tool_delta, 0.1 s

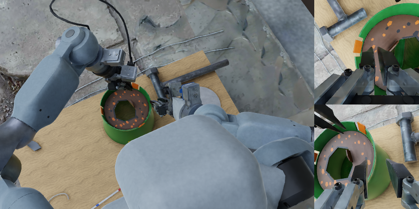R -5 1166 470, -48 73 49, 87 33 37, 27. L -86 1158 510, 39 92 0, -14 6 -99, 7. Camera 1481, 0 93 37, 100 0 0

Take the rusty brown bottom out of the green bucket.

R502535492496500525489 L502509494492492523509
